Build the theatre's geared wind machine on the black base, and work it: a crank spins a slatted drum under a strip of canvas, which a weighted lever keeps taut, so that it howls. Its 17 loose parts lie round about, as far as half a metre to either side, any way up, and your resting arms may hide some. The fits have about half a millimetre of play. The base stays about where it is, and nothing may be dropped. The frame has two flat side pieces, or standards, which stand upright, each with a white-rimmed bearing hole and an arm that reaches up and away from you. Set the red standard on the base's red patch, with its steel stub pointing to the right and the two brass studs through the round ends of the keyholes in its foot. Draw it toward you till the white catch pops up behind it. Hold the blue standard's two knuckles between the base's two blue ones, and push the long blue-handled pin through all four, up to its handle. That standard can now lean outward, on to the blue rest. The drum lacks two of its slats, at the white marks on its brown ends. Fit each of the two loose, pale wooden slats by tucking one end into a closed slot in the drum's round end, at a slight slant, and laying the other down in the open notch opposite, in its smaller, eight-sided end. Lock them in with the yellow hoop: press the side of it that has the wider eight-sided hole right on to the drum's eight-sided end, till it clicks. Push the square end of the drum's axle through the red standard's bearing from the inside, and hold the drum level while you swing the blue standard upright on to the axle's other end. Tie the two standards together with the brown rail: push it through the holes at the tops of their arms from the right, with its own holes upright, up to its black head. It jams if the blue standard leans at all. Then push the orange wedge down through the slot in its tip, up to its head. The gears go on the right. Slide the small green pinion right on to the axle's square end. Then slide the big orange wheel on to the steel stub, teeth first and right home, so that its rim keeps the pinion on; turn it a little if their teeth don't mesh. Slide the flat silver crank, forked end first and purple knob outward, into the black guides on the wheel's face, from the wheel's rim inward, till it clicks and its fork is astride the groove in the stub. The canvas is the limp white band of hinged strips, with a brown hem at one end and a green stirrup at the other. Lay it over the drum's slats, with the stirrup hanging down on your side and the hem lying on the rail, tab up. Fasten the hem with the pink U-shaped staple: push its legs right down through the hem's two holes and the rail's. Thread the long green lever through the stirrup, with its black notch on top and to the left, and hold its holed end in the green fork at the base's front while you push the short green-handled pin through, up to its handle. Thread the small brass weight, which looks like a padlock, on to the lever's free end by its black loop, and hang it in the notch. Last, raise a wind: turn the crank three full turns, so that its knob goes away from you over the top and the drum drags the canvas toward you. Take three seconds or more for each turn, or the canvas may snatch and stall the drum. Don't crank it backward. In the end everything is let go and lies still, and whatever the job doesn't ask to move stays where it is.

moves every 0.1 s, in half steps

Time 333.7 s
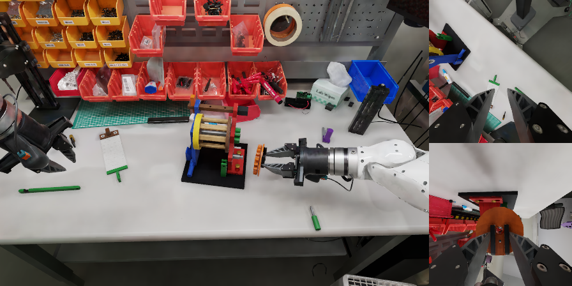C548 R535640361410531529472507404034e609580271 L418618337516596521426526438022e402547242

R483504508520486500490
R481506508518486498490
R486506505510494499490
R488504505510494501490
R488502505514490501490
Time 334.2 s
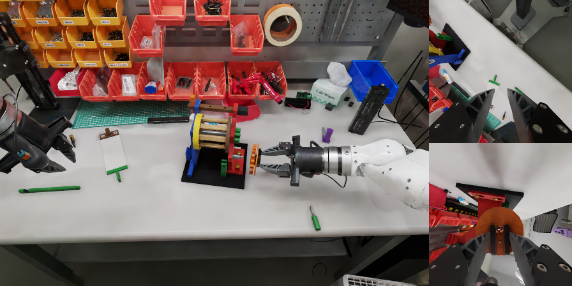C548 R532642362407528524481520404034e605584275 L418618337516596521426526438022e402547242

R485504508516490498490
R485504508516490500490
R488502505512492501490
R494502505
R496498504
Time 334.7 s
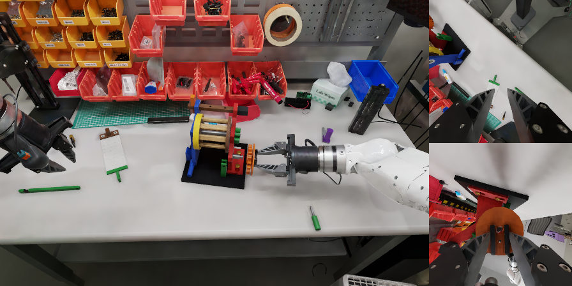C548 R530643363406526521487528405034e602588278 L418618337516596521426526438022e402547242

R498496502
R498496502
R498494502
R498494502
R498496502
R500496502
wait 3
R494498503498502500490
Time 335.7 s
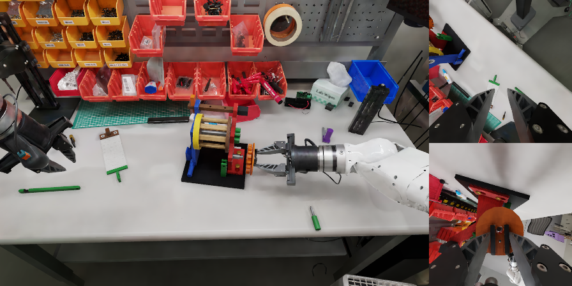C548 R530642363406526521486529405034e602588278 L418618337516596521426526438022e402547242

R488496503
R490500501498502502490
R492504499
R492506499
R494506499
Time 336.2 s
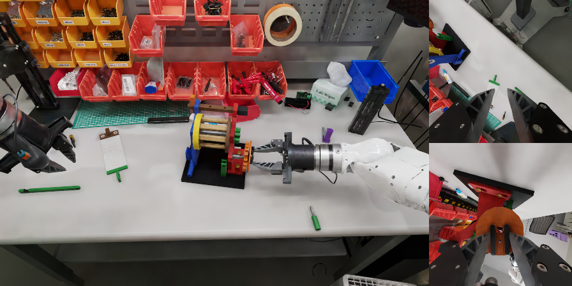C548 R527642364406525523485528405034e602587278 L418618337516596521426526438022e402547242

R494506499
R490504499
R486504499
R486502501
R492502501
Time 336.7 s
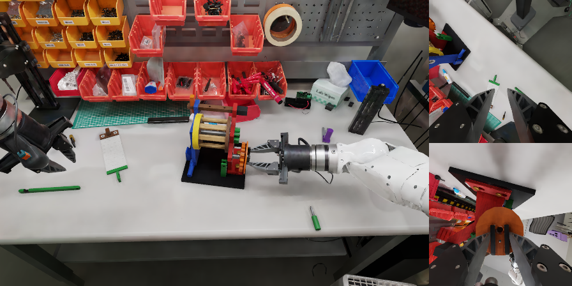C548 R525642364406525522485528405034e601587279 L418618337516596521426526438022e402547242

R492502501
R492502501
R490500501
R492500501
R492502501e502508500
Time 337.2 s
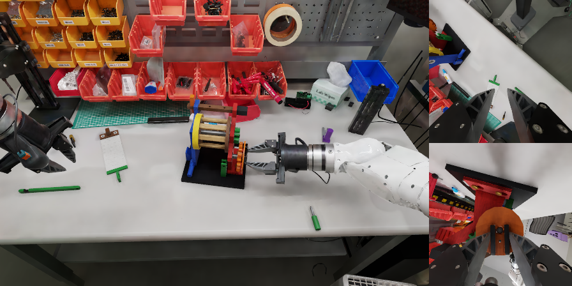C548 R523642364406525522485528405034e600587279 L418618337516596521426526438022e402547242

R492502501e502510500
R492500501
R490500501
R490500501
R490500501
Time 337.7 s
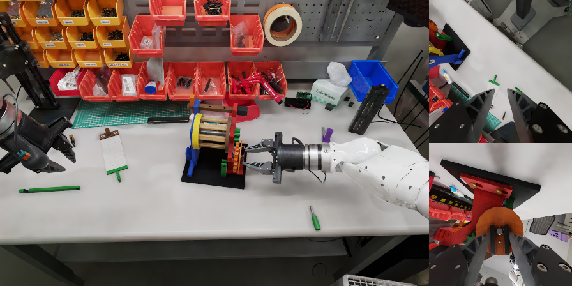C548 R521642364406525522485528405034e600587280 L418618337516596521426526438022e402547242

R492500501
R492500501
R494500501
hold
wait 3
R498500498498500500514
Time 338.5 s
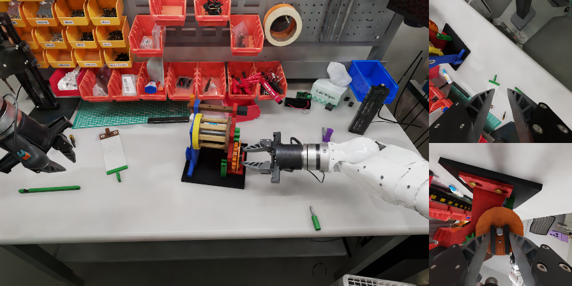C548 R520642365406525522485528405034e600587280 L418618337516596521426526438022e402547242

R498500498498500500510
R498500498500498500508
hold
hold
hold
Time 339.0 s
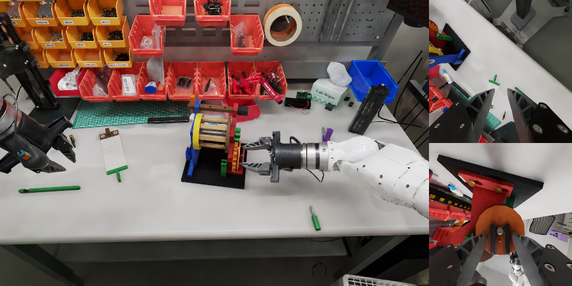C548 R519642365406525522485528405044e600587280 L418618337516596521426526438022e402547242

R516500496
R528496495500502500500
R526496499
R524494498
R524494496
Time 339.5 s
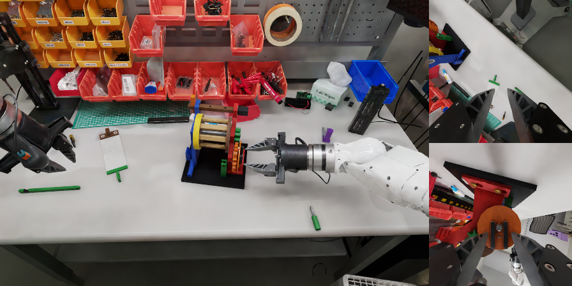C548 R523641363406525522485527405044e602587278 L418618337516596521426526438022e402547242

R526494497
R522496498
R520496498
R520496500
R520496500
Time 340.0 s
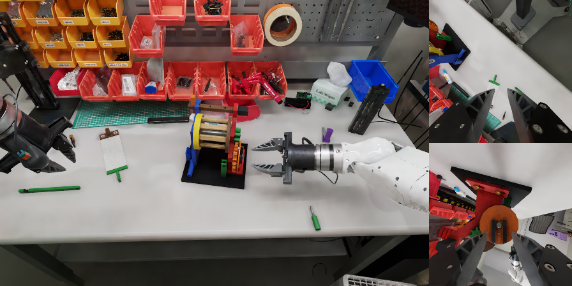C548 R527640362406525522485527405044e603586277 L418618337516596521426526438022e402547242

R518496500
R512496501
R508498501
R506498501
R504500502
R504500502
R504500502
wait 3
